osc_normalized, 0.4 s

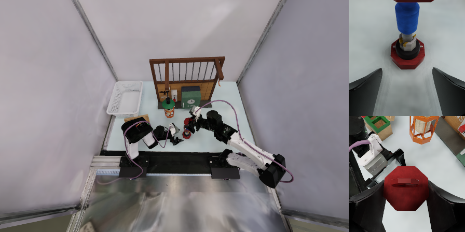R 203 -58 221, 46 82 -35, 87 -49 -1, 57. L 193 -13 39, 27 -93 -24, -96 -28 0, 84. Camera -180 7 961, 50 2 -86, 1 -100 -2

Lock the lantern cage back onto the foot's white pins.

[0.004, 0.003, -0.146, 0.026, -0.002, 0.017, 0.60, 0.000, 0.000, 0.000, 0.000, 0.000, 0.000, -1.00]
